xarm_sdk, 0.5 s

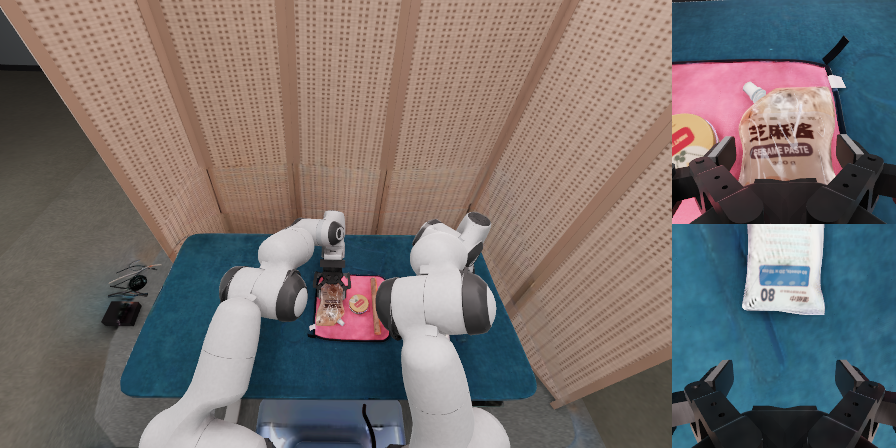R 578 -419 122, 0 1 -100, 23 97 1, 85. L 517 14 47, -71 -1 -71, -2 100 0, 85. Camera -78 1 1098, 68 1 -73, 4 -100 2
right.set_servo_cartesian([577.8, -419.3, 121.7, 179.5, -0.1, 166.5])
right.set_gripper_position(848)
left.set_servo_cartesian([517.1, 14.4, 46.6, -179.9, -45.1, -179.1])
left.set_gripper_position(850)

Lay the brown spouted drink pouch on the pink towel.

right.set_servo_cartesian([577.7, -419.2, 121.8, 179.5, -0.1, 166.5])
left.set_servo_cartesian([515.2, 51.1, 148.7, -179.8, -45.3, -179.0])
